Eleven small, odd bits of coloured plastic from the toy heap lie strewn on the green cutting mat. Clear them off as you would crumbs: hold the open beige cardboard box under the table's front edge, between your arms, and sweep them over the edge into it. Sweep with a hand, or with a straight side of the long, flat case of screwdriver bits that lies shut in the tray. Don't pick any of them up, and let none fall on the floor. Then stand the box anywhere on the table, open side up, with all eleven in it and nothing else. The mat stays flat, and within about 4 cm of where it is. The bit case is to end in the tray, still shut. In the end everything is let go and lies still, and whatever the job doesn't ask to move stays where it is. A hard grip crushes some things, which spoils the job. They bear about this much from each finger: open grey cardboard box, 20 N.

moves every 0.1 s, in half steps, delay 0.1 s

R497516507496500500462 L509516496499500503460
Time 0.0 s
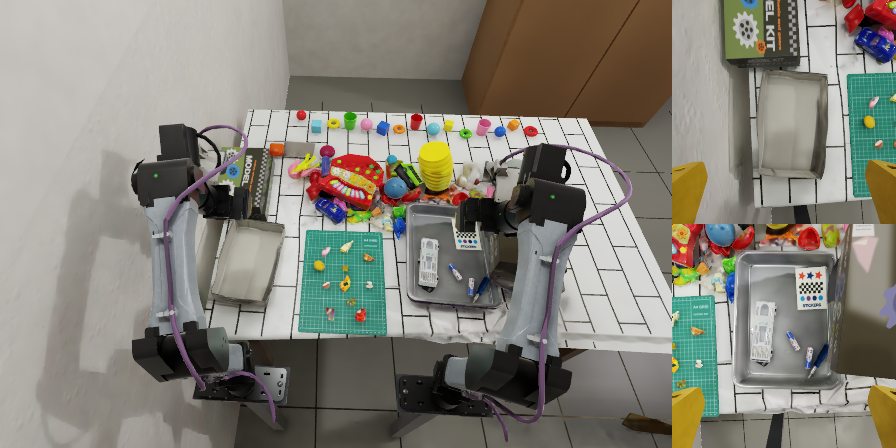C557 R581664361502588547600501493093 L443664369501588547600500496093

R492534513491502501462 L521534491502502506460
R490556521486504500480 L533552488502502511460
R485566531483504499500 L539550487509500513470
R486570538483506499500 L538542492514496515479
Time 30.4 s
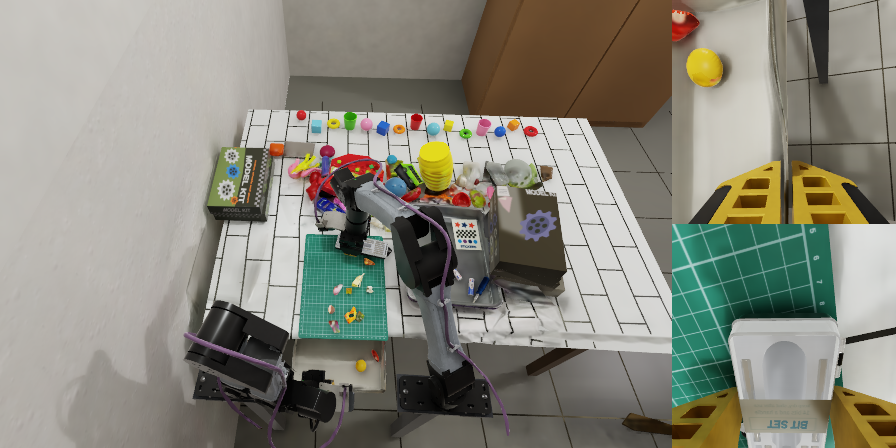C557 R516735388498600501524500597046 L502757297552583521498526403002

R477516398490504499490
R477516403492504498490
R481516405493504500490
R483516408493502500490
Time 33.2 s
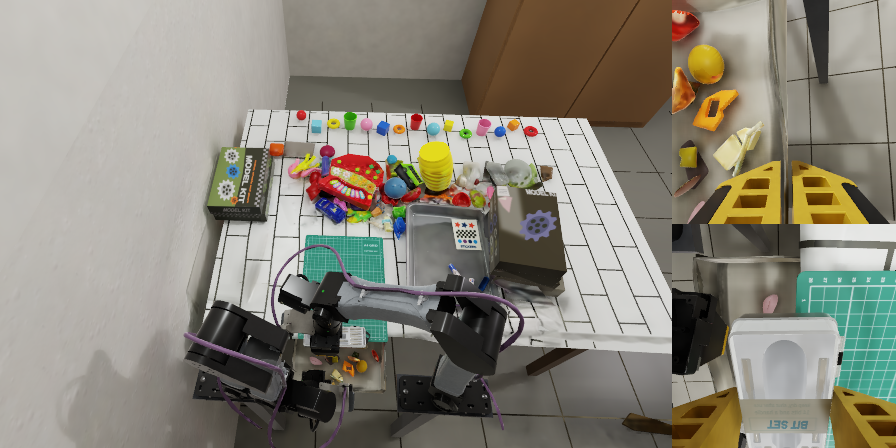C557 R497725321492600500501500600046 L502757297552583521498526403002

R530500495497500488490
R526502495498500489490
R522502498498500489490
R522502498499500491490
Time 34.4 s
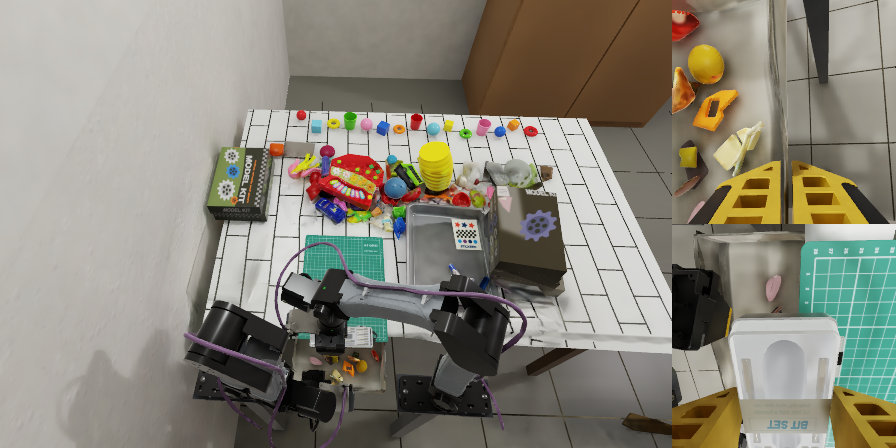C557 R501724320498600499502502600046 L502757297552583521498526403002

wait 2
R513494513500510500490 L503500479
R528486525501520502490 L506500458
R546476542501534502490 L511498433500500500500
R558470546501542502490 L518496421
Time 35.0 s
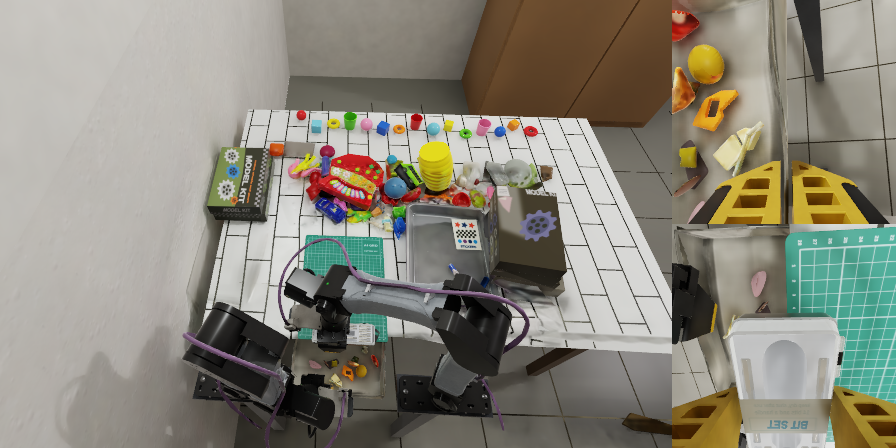C557 R503722323497600499507501600046 L502757292552583519495525403002

R568476546497546499490 L515500424504492500500
R570482545496548498490 L505506430507488503500
R572492544495550496490 L500506438508488502500
R569496541495550496490 L500504438508488502500
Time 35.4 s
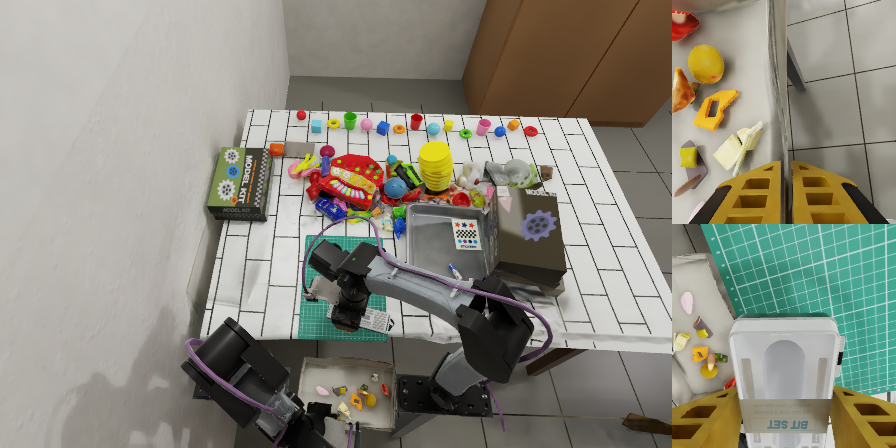C557 R513717333495600502531500595046 L506757276553583515491523403002

R568502542496550498490 L503504438508488502500
R567504545497550499490 L504504436510488501500
R567508545497550499490 L504504436510490501500
R565510546497550499490 L502504437512492500500
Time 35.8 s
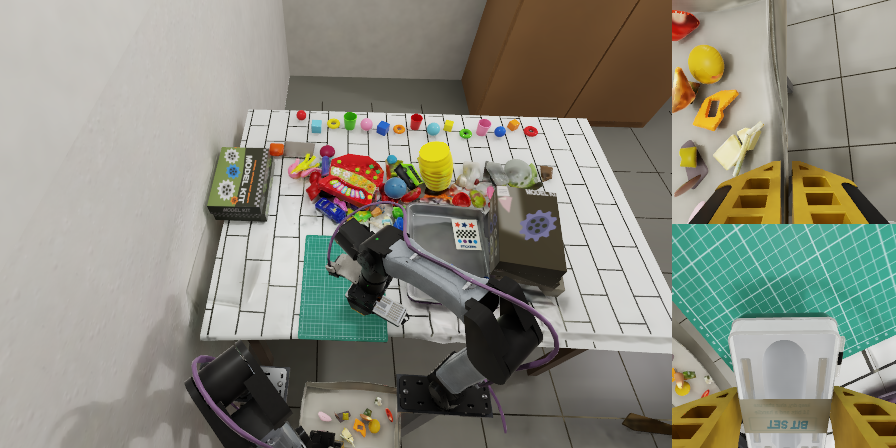C557 R523716342496600503555500584046 L508757261553584514493521403002

R565510546496550500490 L501498440512494500500
R562510548496550500490 L501494440513494501500
R560510552497550499490 L501474447514494500500
R555510555498550501490 L501460454514494500500
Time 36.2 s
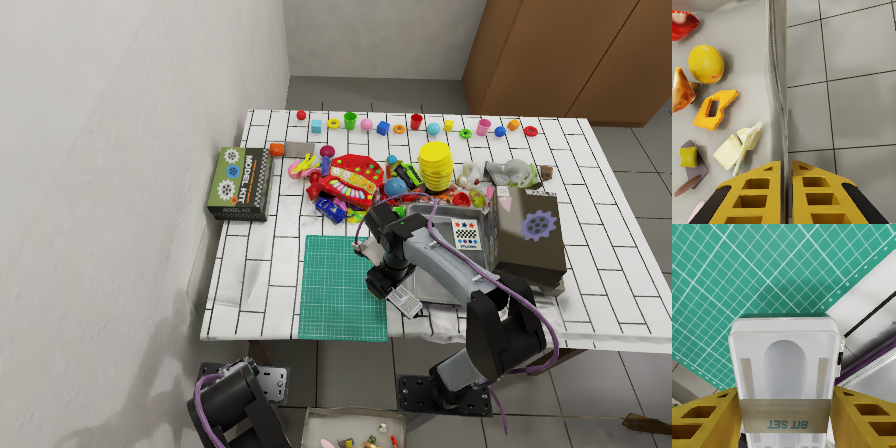C557 R535716350496600503575500567046 L510755247553584513493520402002

R555510560498552501490 L496442476516496499500
R555510562498552501490 L491430494517496501500
R554510565498552501490 L490416511516496499500
R555510567498552501490 L493398512512498497500
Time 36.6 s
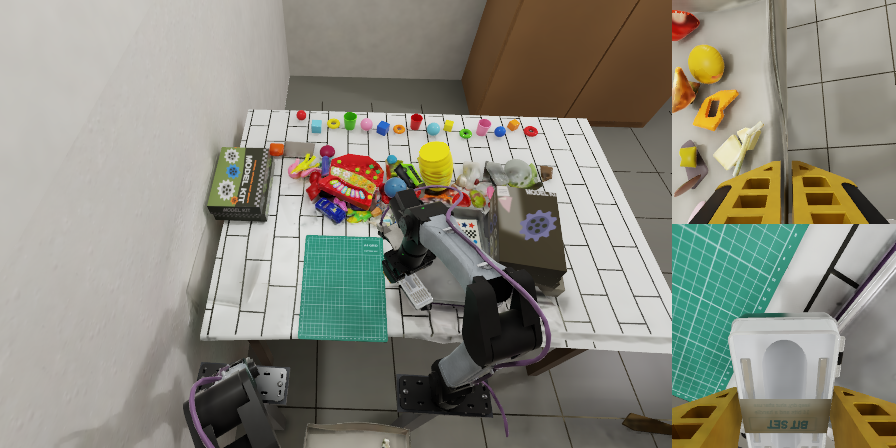C557 R546716359497600504589501545046 L510748240551584516494522403002

R557512566498552501490 L498390511509498496500
R558512565498552501490 L497392514509498496500
R557514563498552501490 L496400527512498497500
R559514562498554501490 L494404542513498499500
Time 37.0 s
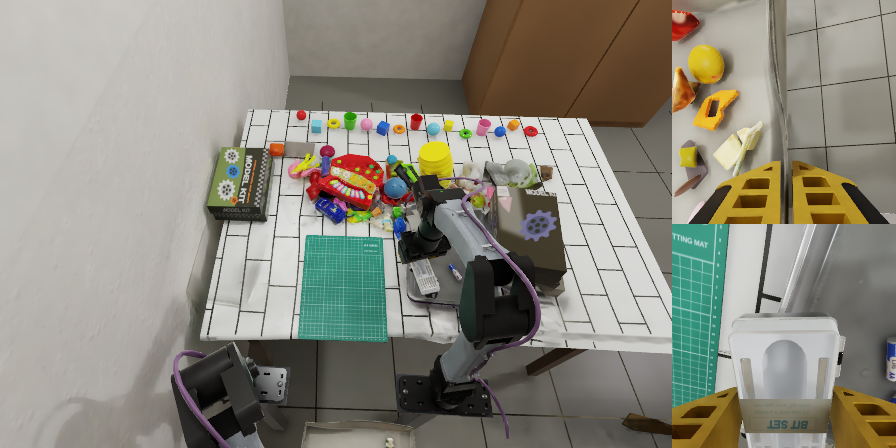C557 R556715369498600505598501520046 L511733239552584515495521402002

R558522560497552499490 L497418566513496499500
R557530558497552499490 L502428580512496497500
R543554544496542500490 L507448596512494497500
R527574530496532500490 L502472606514496500500
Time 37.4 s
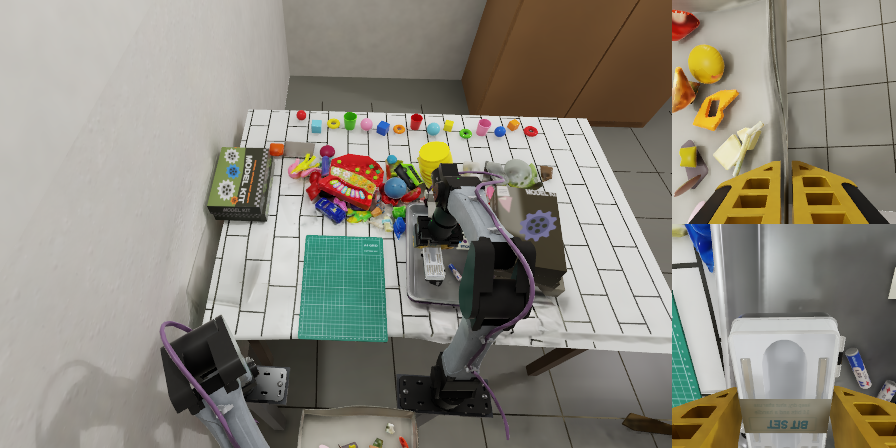C557 R565716377499600506600501498046 L511722244552584515497520402002

R511580524500518500490 L498492611517498504500
R501582521503512501490 L499498605517498504500
R500578514502508499490 L502496599513500501500
R500574512500506500490 L504496590508502502500
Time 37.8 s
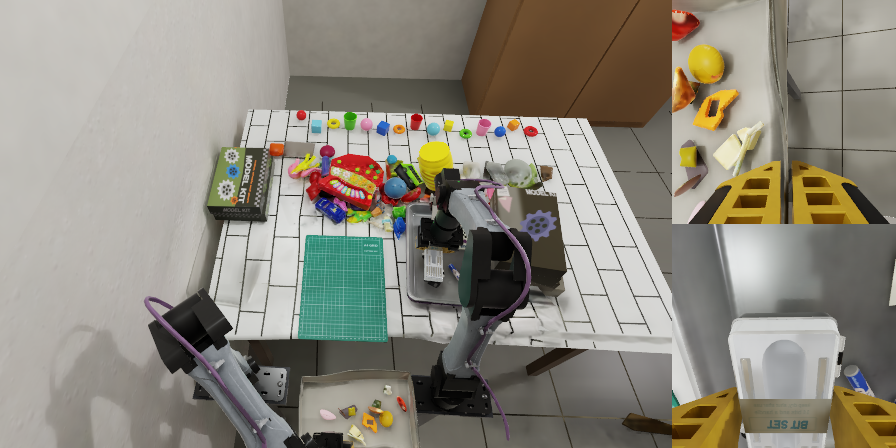C557 R568725379500600504599501487046 L512719263551583522504523403002

R499568513 L503496589506502501500
R499566510 L506496582503502501500
R498556508 L507498574502500499500
R499546506 L508498571502498499500
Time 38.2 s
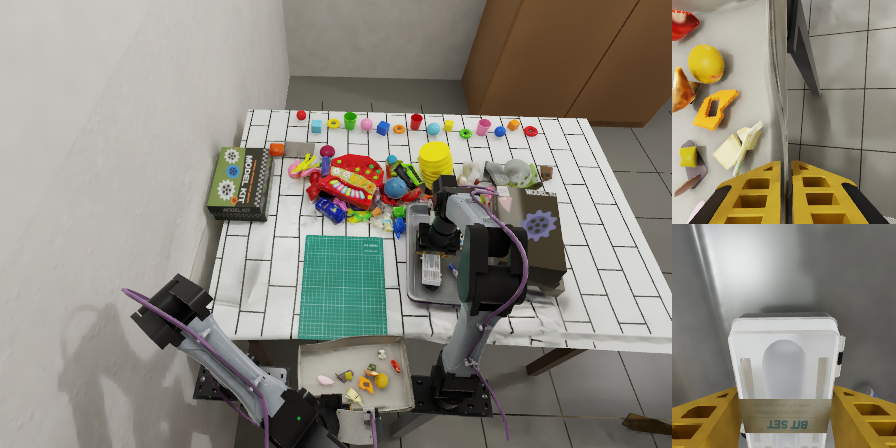C557 R568730380500600504599501486046 L511719280549583527509526404002

R499536506 L505500571500494500500
R498534504 L503498572499490498500
R498534501 L500498574498484497500
R498534501 L497498573498482497500
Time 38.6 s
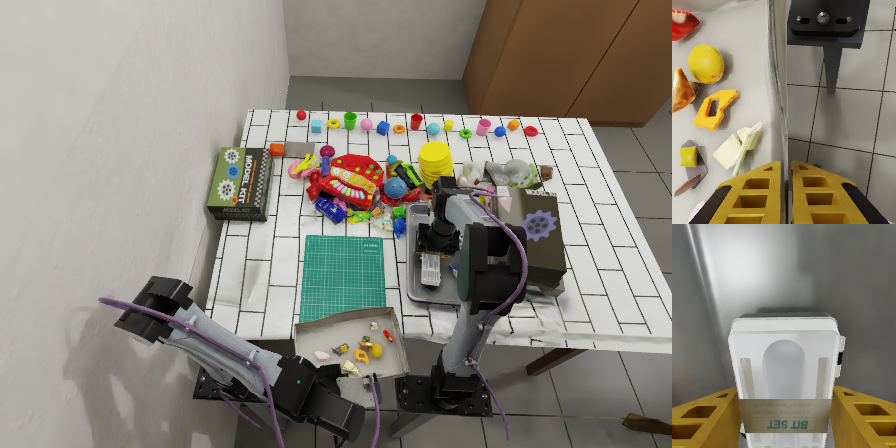C557 R568731380500600505599501486046 L511719293545583532517527405002

R499528498 L496498574498476497500
R500518500 L495498573498474497500
R498506501 L495498573500472496500
R498506501 L493500574500470496500
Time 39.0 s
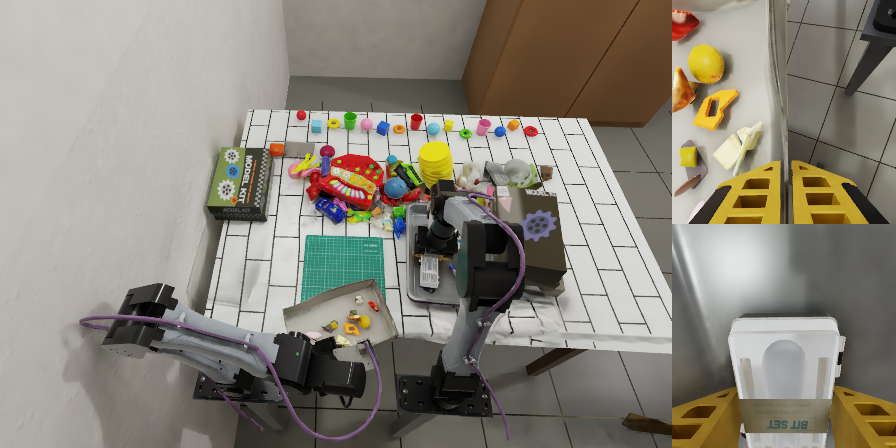C557 R568735380500600503599501485046 L508719308538584540535527410002

R498506501 L490498576500468496500
R498506501 L488498577498468494500
R499506503 L481500574500468496500
R499506503 L477500572501468494500
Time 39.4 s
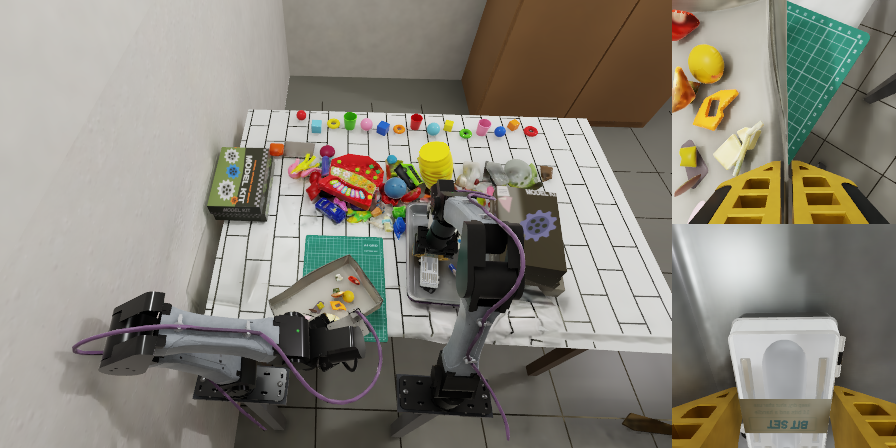C557 R568735380500600503599501485046 L504720322527584547554527421002

R498506501 L472500568501468494500
R498506501 L467502567501468494500
R498506501 L461502565501468494500
R498506501 L458502563501468494500
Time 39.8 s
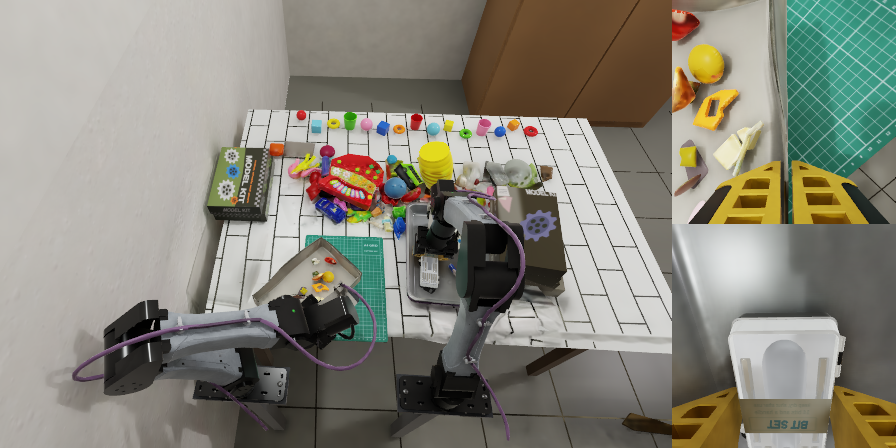C557 R568735380500600504599501485046 L496721334516584552570528435002

R498506501 L455500560501470494500
R499506503 L455498560503470493500
R498506501 L455498560503472493500
R498506501 L456498562503472493500
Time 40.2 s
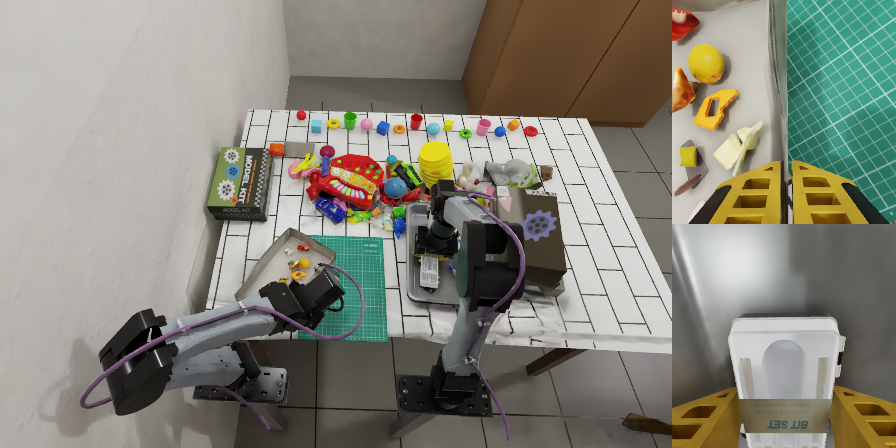C557 R568735380500600504599501485046 L486722344503584554583528452002

R498504501 L456498564503472493500
R501506502 L457500566504472495500
R498506501 L458502568504472495500
R498506501 L462500570506472494500
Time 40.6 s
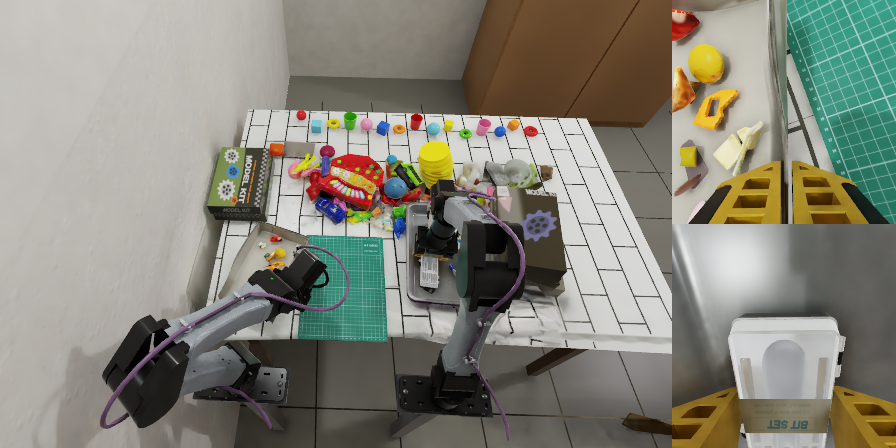C557 R568735380500600504599501485046 L475723353492584553591528470002

R498506501 L484492556507484493500
R498506501 L493498555510486493500
R498506501 L498500556510488493500
R498506501 L499502553510490493500
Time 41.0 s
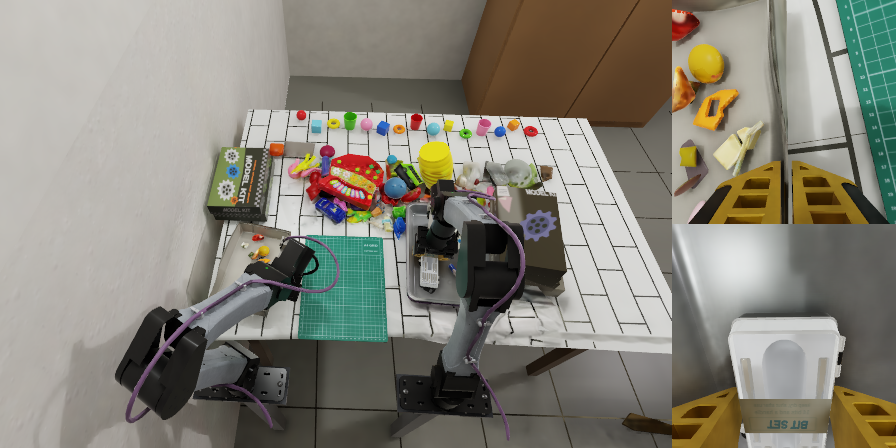C557 R568735380500600504599501485046 L467726358483585550594528483002

R498506501 L506506546510494493500
R498506501 L514506541512498492500
R498506501 L515514533510500493500
R501506502 L510514527508500495500
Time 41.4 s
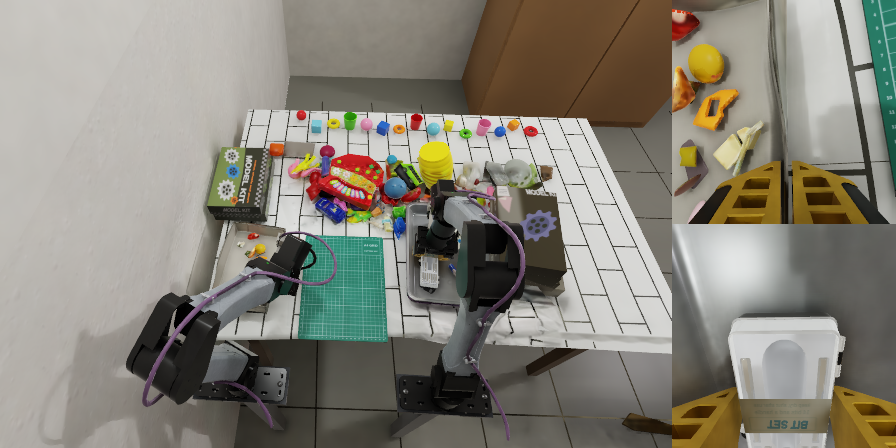C557 R568735380500600504599501485046 L466728362481585550595528488002

R500506500 L510518520507502496500
R498506501 L511518517507502496500
R498506501 L510518515505502497500
R498506501 L510518515505502497500
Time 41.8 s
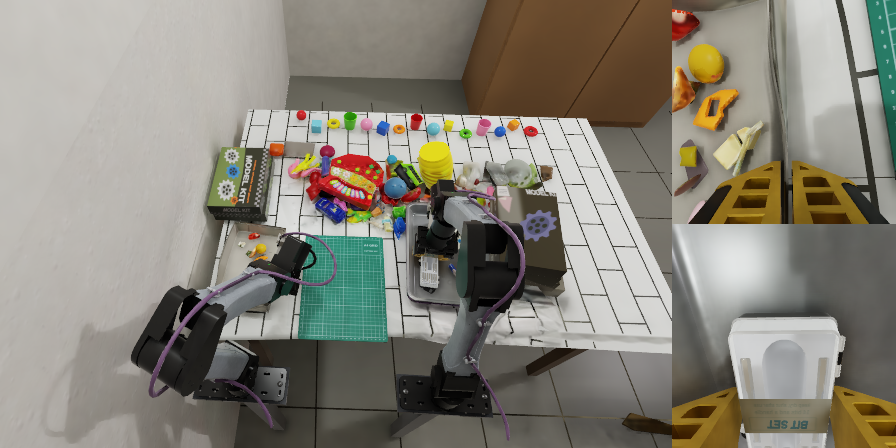C557 R568735380500600504599501485046 L466731363482584551595528489002

R498506501 L510518515505502497500
R498506501 L509512513505502497500
R498506501 L509506513505502497500
R498504501 L508504512
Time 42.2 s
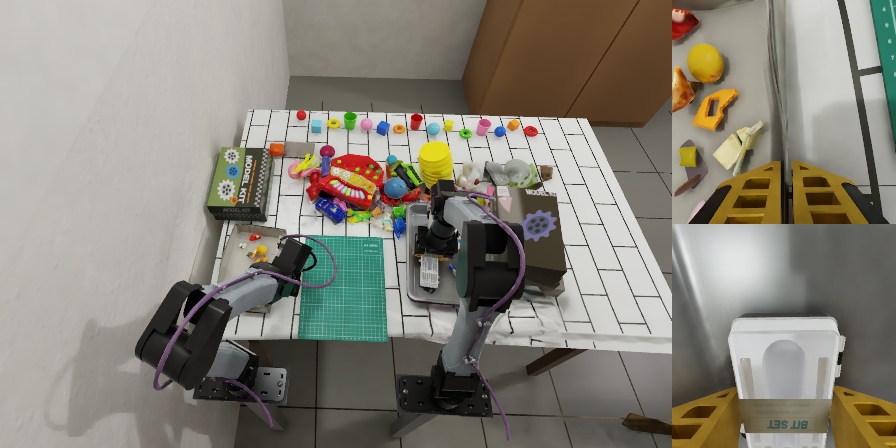C557 R568735380500600504599501485046 L466733363482584551596527489002

R498506501 L509504511
R498506501 L508504509
R498506501 L508504509
R498506501 L507502507
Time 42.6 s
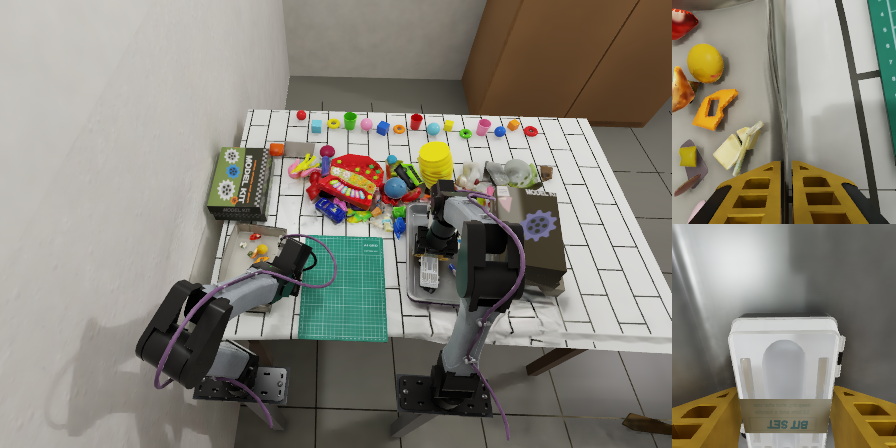C557 R568735380500600504599501485046 L467733364482584552596527489002

R498506501 L506502506
R501506502 L504500502
R498506501
R498506501
